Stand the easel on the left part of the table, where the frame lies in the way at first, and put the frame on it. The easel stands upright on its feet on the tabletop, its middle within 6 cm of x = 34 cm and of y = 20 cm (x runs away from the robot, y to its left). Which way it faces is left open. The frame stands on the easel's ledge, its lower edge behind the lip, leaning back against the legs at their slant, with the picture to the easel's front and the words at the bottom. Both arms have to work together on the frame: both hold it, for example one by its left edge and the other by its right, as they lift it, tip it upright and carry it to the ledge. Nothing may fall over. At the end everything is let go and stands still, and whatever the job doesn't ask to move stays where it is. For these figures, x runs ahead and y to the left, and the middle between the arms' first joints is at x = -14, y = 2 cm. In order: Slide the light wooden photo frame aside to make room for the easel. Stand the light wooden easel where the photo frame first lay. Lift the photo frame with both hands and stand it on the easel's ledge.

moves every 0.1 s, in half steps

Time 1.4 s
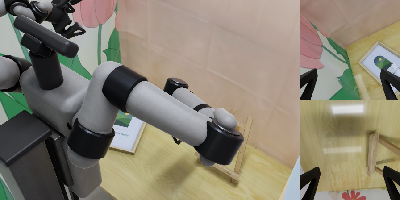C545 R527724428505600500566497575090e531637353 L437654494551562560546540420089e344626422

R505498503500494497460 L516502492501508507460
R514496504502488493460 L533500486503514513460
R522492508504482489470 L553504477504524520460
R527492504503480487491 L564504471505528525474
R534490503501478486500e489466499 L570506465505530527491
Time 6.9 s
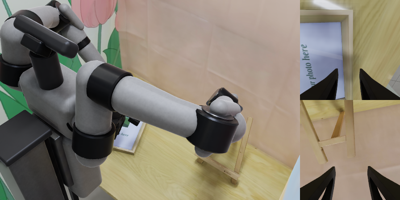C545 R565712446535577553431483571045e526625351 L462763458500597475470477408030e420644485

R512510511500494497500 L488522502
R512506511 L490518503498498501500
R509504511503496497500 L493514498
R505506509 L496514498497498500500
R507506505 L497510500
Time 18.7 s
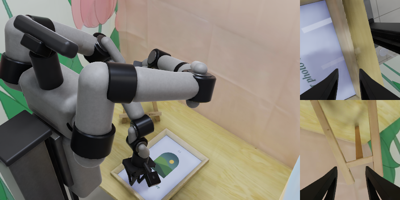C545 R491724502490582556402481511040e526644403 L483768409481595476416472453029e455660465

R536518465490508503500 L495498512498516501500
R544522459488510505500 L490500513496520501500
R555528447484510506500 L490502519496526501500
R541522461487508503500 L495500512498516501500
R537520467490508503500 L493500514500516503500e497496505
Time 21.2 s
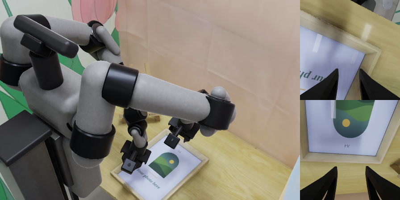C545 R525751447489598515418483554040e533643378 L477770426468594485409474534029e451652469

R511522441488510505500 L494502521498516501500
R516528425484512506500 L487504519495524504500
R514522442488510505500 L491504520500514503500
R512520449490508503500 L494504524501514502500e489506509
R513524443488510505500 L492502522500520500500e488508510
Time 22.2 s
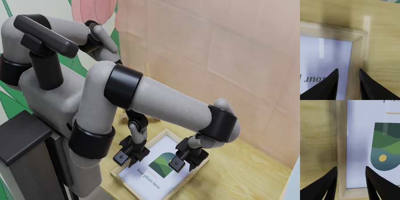C545 R530763422485599499427489567040e533646372 L474771432465593490424478561029e448654472

R500528472494506502500 L497502515501512502500e486514511
R497524484 L495502512500506503500
R501524489 L492502506500508503500
R501522494 L499500508500506500500
R499518496 L500502510501504502500
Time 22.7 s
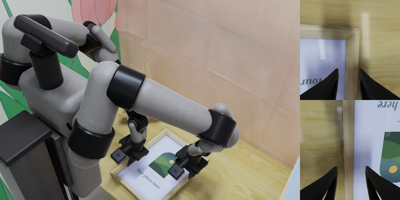C545 R529768418484599497428490569040e533649372 L473771433464593491429478567029e446655473

R500514497498500501500 L500502510501504502500
R502510499 L502502509e489510506
R500510500 L499500506500504500500e488510507
R500512500 L495500507
R500514497 L494500505501504502500
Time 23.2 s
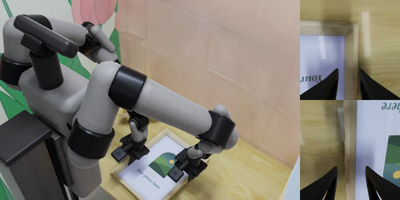C545 R529771417483598496428490569040e533651373 L474771434464593492430479568029e445656474

R502510499 L498500504
R500504503
hold
R503500503
R503500503
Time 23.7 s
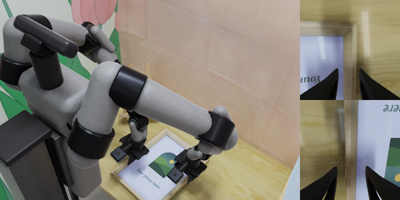C545 R528772416483598496428490569040e533652373 L474771435464593492431479569029e445656474

R503500503
hold
hold
hold
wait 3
R499508498500502500500 L494508499
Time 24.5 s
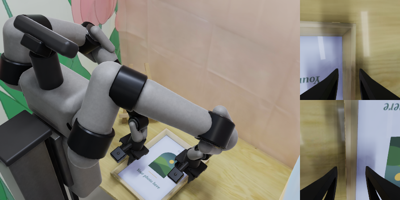C545 R529772417483598496428490569040e533652373 L473771435464593493431478569029e445656474

R497514497 L493514498
R493516495502502499500 L493518498
R495508497 L494514499
R496506495 L497512503
R493508495 L500512503
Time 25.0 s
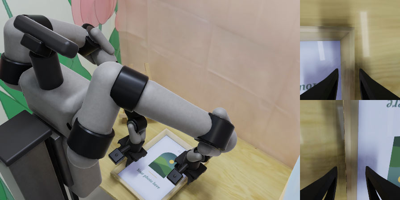C545 R529775417484599498429490570040e533654373 L472773434463593493432478570029e445658474

R493512495 L498516501e490522503
R495510497 L498516501e488522505
R497510497 L496512498
R497506497 L497508505
R499504498 L502504506
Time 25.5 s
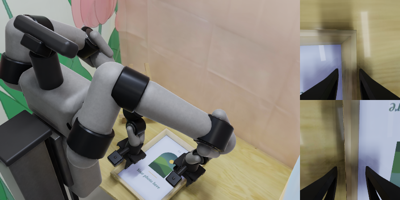C545 R528777416484599497429490570040e533655374 L471776433463593493432479570029e444661474

L501504504
L502504506
L502504506
L502502506
hold
hold
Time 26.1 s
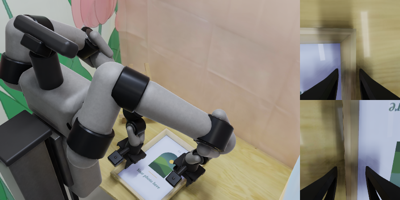C545 R528777416484599497429490570040e533655374 L471776434463593493432478570029e444661474

hold
hold
R499500498500502500461 L500500500501500502471
R499500498500502500461 L500500500501500502471
R499500498498500501475 L502500499500500500484
R499500498498500501486 L500500500500500500485
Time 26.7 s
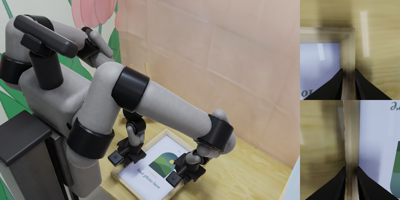C545 R528777416484599497429491570016e533654373 L471776434463593493432478569016e444660474

R498500501500500500486 L502500499500500500485
R498500501500500500486
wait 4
R496478498503500497490 L497484500503500497490
R496456498506500495490 L496466498506500495490
R493428501515500487490 L496452493514502486490
R500414503525502480490 L502448499522502477490
R497414513529498476490 L502450506525500474490
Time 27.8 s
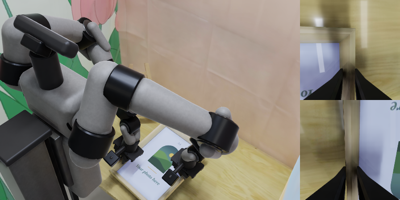C545 R527765415496600508428492569016e532644364 L470768433473596505429476566016e442653476

R501420520529496476490 L502456509525498474490e485460510
R500436547527490483490 L498464525523492481490e479472512
R497450565525486490490 L490468535520488486490
R494464565521486493490 L489476537516488492490
R492468572519484495490 L490476542516486492490
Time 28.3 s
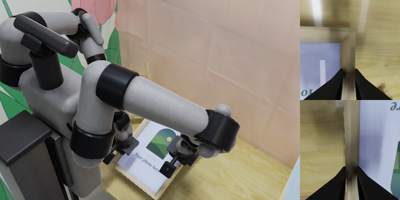C545 R527754425506596526422489561016e530636359 L468761439484597520420476555016e439646478

R491468577519482495490 L488478541518484493490
R489468581521482493490 L489478546518484493490
R488468577521482493490 L490478545518486493490e475492510
R488466580520482496490 L489478546518484493490e473494512
R488466577519480495490 L486482543516482494490
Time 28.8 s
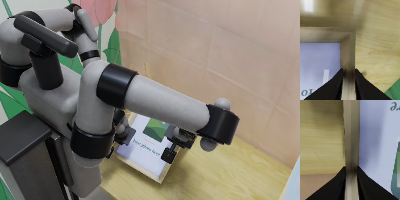C545 R525747442507591540413485548016e531637364 L466756449486594532412473539016e435643479

R488466577519482495490 L488482541515484496490
R485466580519482495490 L490480545516484494490
R485464580519482495490 L490480547518484493490
R485464580519480495490 L491480546518484493490
R486464577520480496490 L491480546519486495490
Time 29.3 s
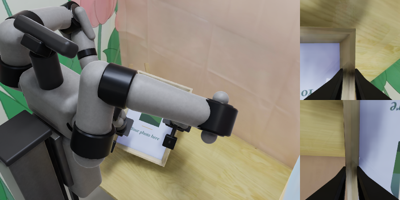C545 R523741459505585553407484533015e532639371 L464752459485589542406473523016e433641480

R486464577520482496490 L493480548516486494490e484496506
R484464575519482495490 L493482545516486494490e482498507
R483462576519482495490 L490484545516484494490
R483466571516482494490 L492484543516484494490
R485464572517482496490 L494484546516486494490
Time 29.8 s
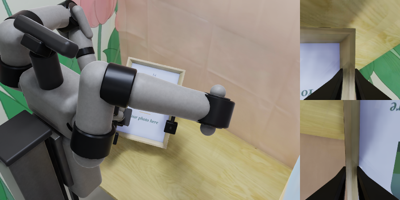C545 R521734476500577564403485518015e532641379 L462748470482584552403476506016e431640480

R483460576519482495490 L494484549516486494490
R483460574519482495490 L495484548516486494490
R482460575519482495490 L494484549516486494490
R480458576519482495490 L495484551516484494490
R480458573519482495490 L494484549517486496490
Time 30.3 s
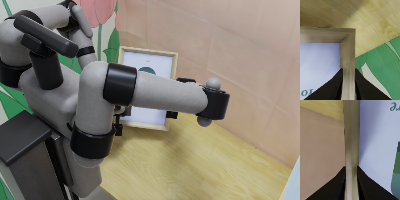C545 R518728491495569572401489504015e532643386 L462746480480578559402480492016e431640480

R479458575520482496490 L492484550517486496490
R479458575520482496490 L492484553517486496490e491504505
R478458570519482495490 L494486552516486494490e489506506
R480474563515484496490 L497496547513488494490
R482488554510488497490 L496506542509490498490
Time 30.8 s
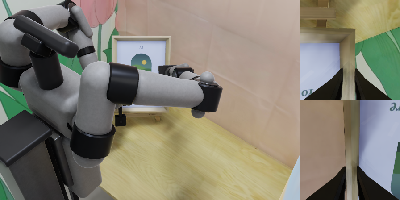C545 R515720508488558580401493490015e529646396 L461742492475570567403487478016e430641481

R483494545509490498490 L497508537506492498490
R488494533506492498490 L496506527504494499490
R490500526504494499490 L497510521
R494506518 L498514517
R494506515 L499516514e484518508
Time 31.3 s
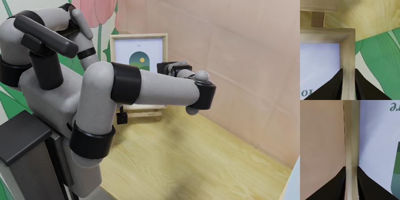C545 R513722515486556581401495486015e527650402 L460745498472568568404488473016e430644481

R495504512 L500512510499500498490e481516508
R493500511 L498508510
R495496509503496500490 L497506505
R498496510 L499506508
R498500510 L500508510
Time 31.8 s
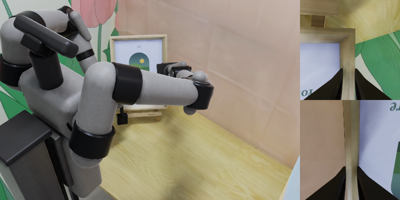C545 R513724517485556581401495486015e526652404 L460747499472568567405489472016e428647482

R496502508 L500510510
R497498505 L501506507
R498494504 L502500506
R500492503 L502498506
R498490504 L502498506e490502503
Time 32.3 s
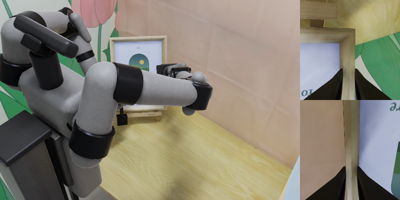C545 R513726517485556581401495486015e525653405 L459749499472569567405489472016e427648482

R498490504 L502498506e490502503
R498490504 L501498504
R497492503
R497492503
R497494503
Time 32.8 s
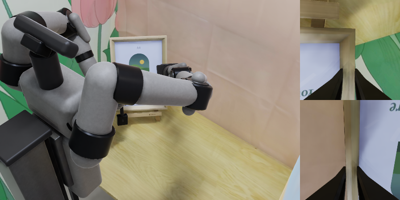C545 R513726517485556581401495485015e525653405 L460749500472569567405489472016e426649483

R497494503
R500494503
R498496501
R498496501
R498496501
R498496501
hold
R498496501
R500496503
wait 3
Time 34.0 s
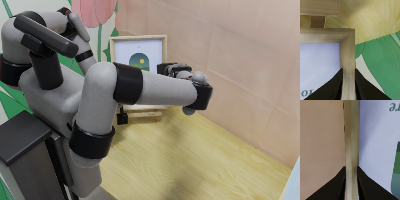C545 R513725518485556582401495485015e525653405 L460748500473568568404489473016e426649483

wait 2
R498508501494500499490 L502506499496500498490
R497514503490500498490 L500514497492502496490
R496514501492500496490 L499512498493500498490
R495516497 L498512494
R499520493 L501514492
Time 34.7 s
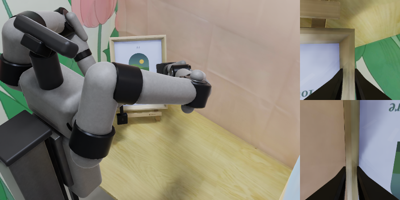C545 R512726518485558580401496484016e524653406 L460750501474571566404489473016e424649484

R499522493494502499490 L500516490497500500490
R501522494 L499516493e490518503
R503520495 L501516494497500500490e490518503
R501520494 L501514492
R496516495 L498510494
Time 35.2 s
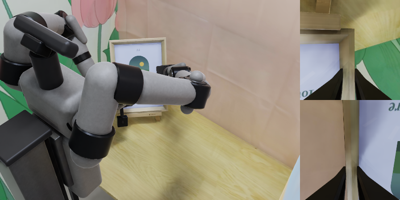C545 R513728518485560579401496485016e524654407 L460752499474572565404489474016e423652484

R497512497 L499506496
R500510497 L500504497
R500510497 L500504497
R499510498 L500504497
R500510497 L500504497
R500508497
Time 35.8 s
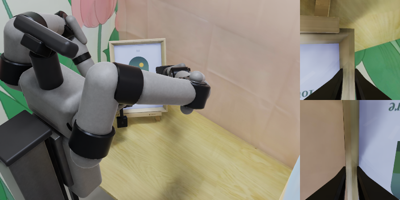C545 R512729517485560579401496485016e524654407 L460753499474572564404489474016e423652484

R502506499
R502504499
hold
R502504499
R502502499
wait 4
R502502499497500500522 L501500502499500498515
R502502499497500500522 L501500502499500498515
R502502499498500501519 L503498500500500500513
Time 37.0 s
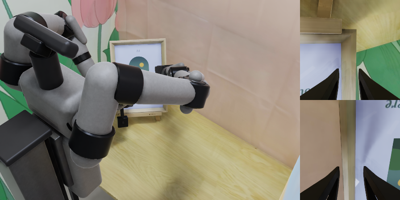C545 R511729518485560579401496484035e524654407 L460753499475572564404489474028e423652484

R506504495
R508506494
R506504498
R504502499
R508488481 L504484486
R509474464 L510468471
R518458446 L518450456
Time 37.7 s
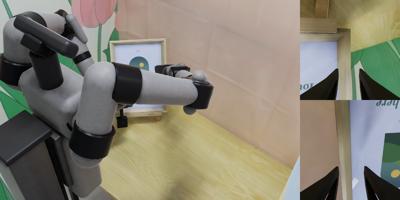C545 R511725514483559579402494484036e526651403 L460750495473573563405488473029e424650484

R523454437 L528440449
R522462445 L522450458
R521472462 L517464470
R510486481 L505482488
R504498492 L502494493e515488493
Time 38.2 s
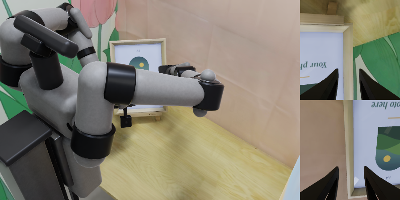C545 R514718504484560579401495484036e529643394 L464741488473573563405488473029e429644482

Le512492495
L506498501
L507496502
L507496502
L504498502
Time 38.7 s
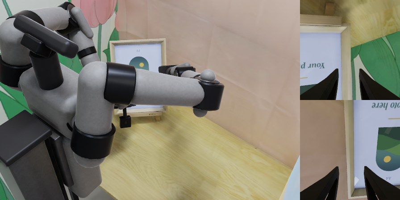C545 R514718504484560579401495484036e529643394 L464741488472573563405487472029e430643481

hold
hold
hold
hold
hold
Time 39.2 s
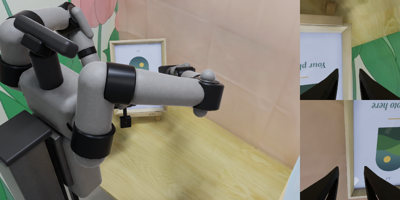C545 R514719504484560579401495484036e529643394 L464741488473573563404488473029e430643481

hold
hold
hold
hold
hold
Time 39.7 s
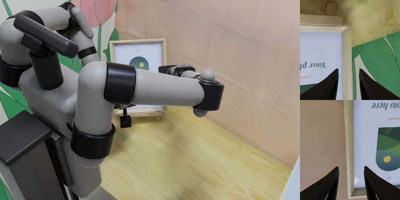C545 R514719504485560579401495484036e529643394 L464741488473573563404488473029e430643481

hold
hold
hold
hold
hold
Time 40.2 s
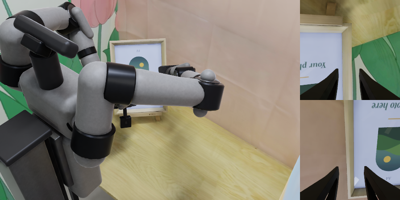C545 R514719504485560579401495484036e529643394 L464741488473573563404488473029e430643481

done
